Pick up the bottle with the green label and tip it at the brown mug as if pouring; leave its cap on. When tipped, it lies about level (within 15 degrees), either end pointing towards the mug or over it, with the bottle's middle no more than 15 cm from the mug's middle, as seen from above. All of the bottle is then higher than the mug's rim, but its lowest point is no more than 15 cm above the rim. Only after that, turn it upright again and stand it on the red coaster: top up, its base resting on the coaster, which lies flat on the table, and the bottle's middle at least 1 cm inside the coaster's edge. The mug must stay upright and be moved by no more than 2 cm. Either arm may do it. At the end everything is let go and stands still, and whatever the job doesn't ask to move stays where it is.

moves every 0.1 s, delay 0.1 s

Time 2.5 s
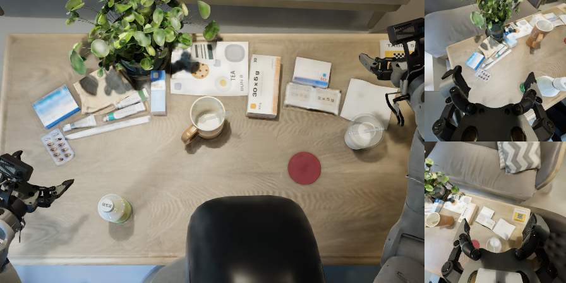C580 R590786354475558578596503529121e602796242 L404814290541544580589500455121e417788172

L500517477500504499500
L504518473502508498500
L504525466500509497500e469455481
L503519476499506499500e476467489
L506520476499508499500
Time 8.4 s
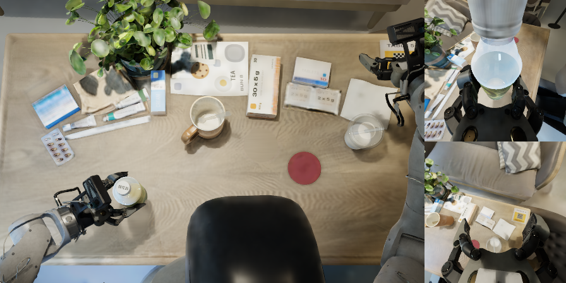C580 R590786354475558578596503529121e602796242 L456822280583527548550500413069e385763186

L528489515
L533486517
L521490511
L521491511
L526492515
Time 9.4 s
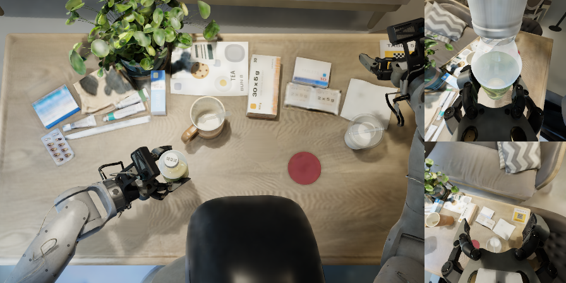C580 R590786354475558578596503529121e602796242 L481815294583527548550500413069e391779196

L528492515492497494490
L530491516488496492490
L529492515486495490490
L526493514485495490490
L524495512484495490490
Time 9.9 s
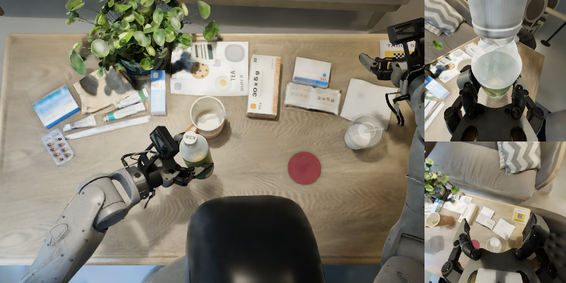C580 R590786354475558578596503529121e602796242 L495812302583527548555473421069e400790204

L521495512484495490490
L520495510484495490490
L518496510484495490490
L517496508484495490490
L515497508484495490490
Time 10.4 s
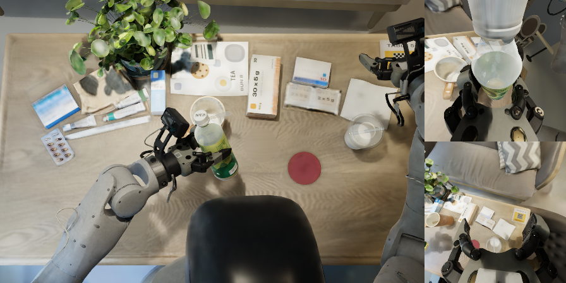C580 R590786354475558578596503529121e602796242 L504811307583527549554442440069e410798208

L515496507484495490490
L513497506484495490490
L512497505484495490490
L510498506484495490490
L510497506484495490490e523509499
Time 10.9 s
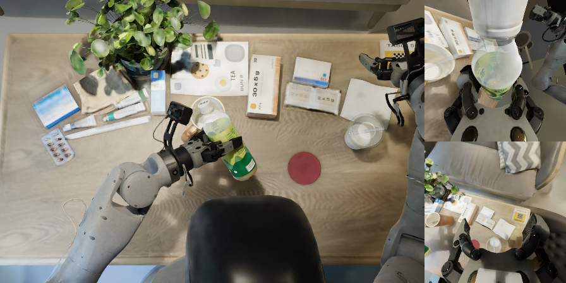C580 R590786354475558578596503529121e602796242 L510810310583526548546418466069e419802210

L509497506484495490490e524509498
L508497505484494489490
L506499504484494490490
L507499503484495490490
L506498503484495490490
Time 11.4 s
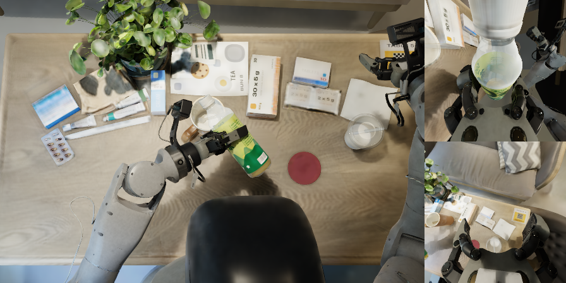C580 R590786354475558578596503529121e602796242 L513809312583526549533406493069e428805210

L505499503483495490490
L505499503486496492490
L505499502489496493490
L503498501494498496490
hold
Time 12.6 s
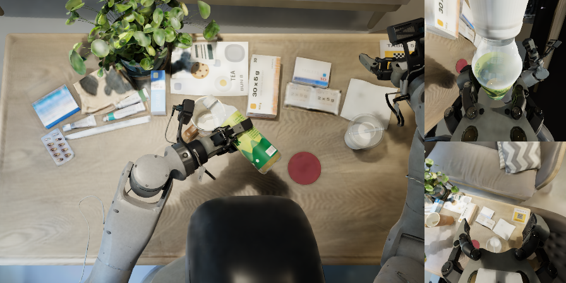C580 R590786354475558578596503529121e602796242 L517809313583526549524403511069e435807210

L521501493516505510490
L525503492516505511490
L531504490515505510490
L535505490514505509490
L526504492509503506490
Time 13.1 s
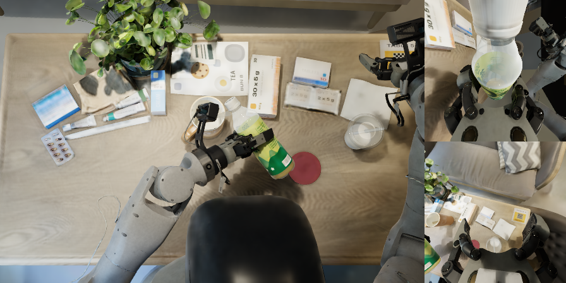C580 R590786354475558578596503529121e602796242 L530811310582528551542412480069e434807213

L526504492509503505490
L530508492512503507490
L527507491509504506490
L526508492510504507490
L529511493515504509490
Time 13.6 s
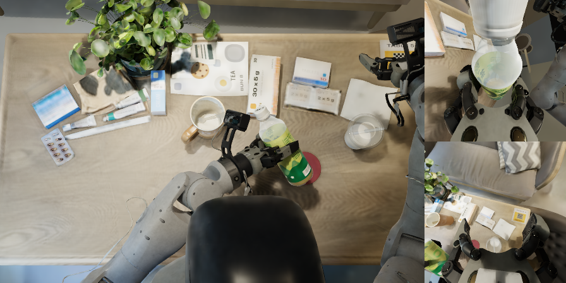C580 R590786354475558578596503529121e602796242 L542814307581528551550420465068e437807217

L532515490516505509490
L528516491515505509490
L523517493515505510490
L520516494516505510490
L517517494516505510490e506499507
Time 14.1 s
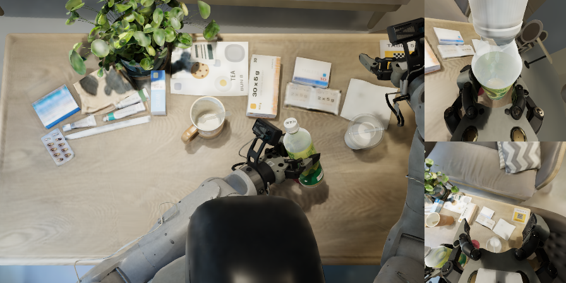C580 R590786354475558578596503529121e602796242 L554822304580528553558443442068e441807222

L514517494516505510490e506499506
L511516496515504510490
L510515497515504510490
L508513497516505510490
L507513497516505510490
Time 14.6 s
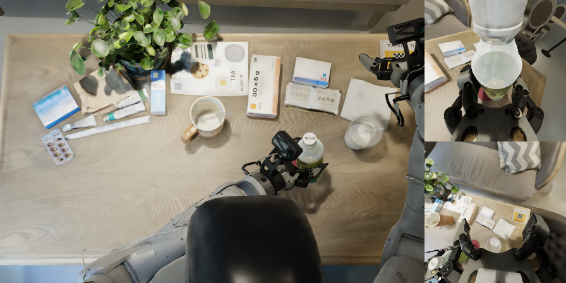C580 R590786354475558578596503529121e602796242 L561831302579527555561477424068e443806227

L505513498514504508490
L503513499512503507490
L502512499509503506490
L503510499506502504490
L503508499504501502490
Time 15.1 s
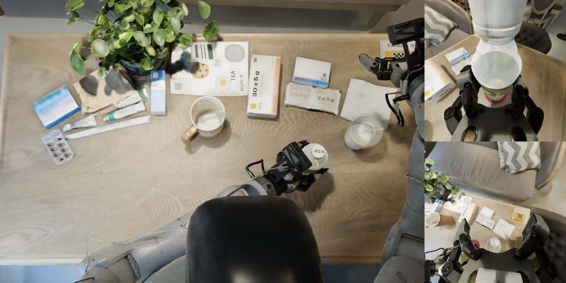C580 R590786354475558578596503529121e602796242 L562837302579526556558498419068e443805230

L503507498
L502507499
L501507499
L501506499
L502505498
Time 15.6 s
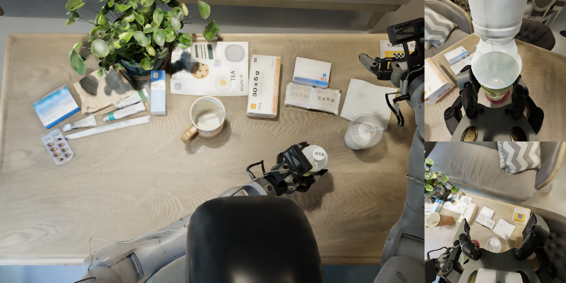C580 R590786354475558578596503529121e602796242 L562841302578526556558500419068e444805230

L502504498
L502504498
L501503498
L501502498
L501502498
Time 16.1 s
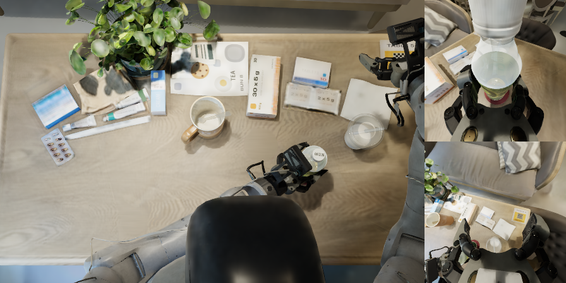C580 R590786354475558578596503529121e602796242 L563842302579526556558500419068e445805230

L501501498
L500502498
L500502498
L500501498
L500501498
L500501498
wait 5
L500501500499500500522
L500501500499500500522
L500500501500500500519
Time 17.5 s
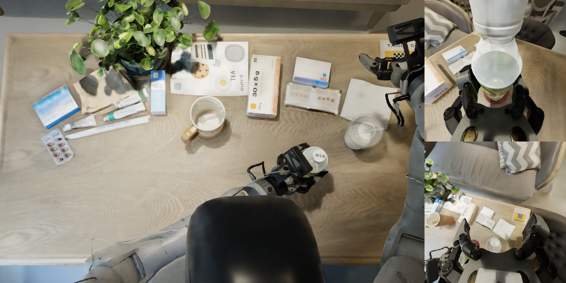C580 R590786354475558578596503529121e602796242 L563842301579526556558500418078e445805230

L500498502501500500505
L500498502
L500498502
L500499502
L493491497500500500531
L487483492500500500531
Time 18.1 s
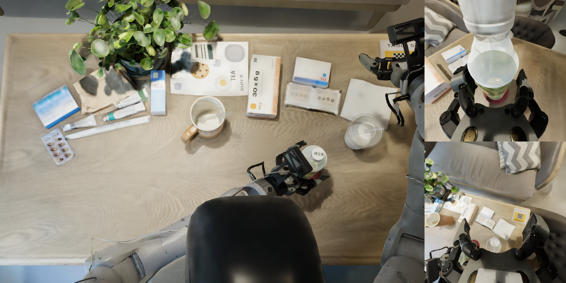C580 R590786354475558578596503529121e602796242 L562841301579526555557500418100e442805229

L478471484500500499520
L472463480
L471462480
L473464481
L485480489
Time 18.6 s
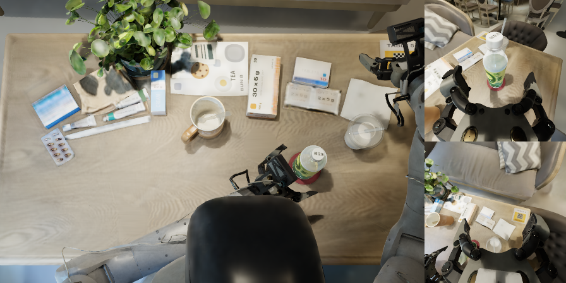C580 R590786354475558578596503529121e602796242 L549825292579526555557500418120e429804225

L496493496
hold
hold
hold
hold
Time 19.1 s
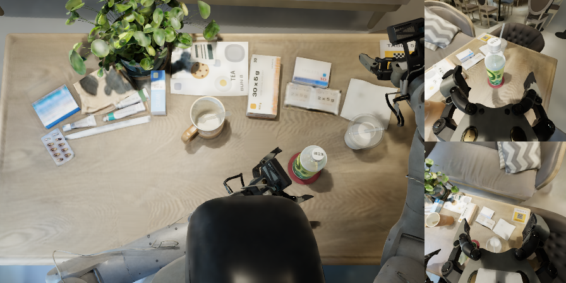C580 R590786354475558578596503529121e602796242 L548823291579526555557500418120e426804224

hold
hold
hold
hold
hold
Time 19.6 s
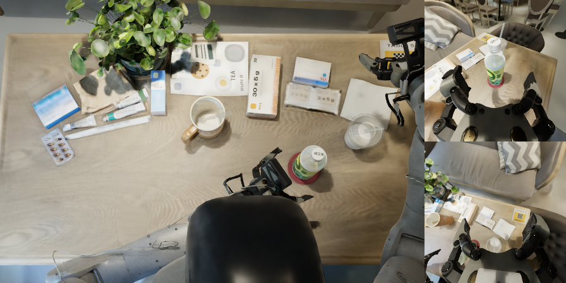C580 R590786354475558578596503529121e602796242 L548823291579526555557500418120e426804223

hold
hold
hold
hold
hold
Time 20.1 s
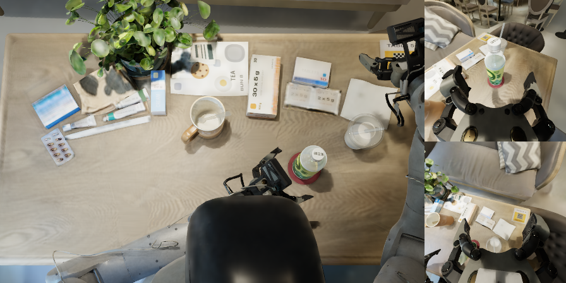C580 R590786354475558578596503529121e602796242 L548823291579526555557500418120e426804223

done
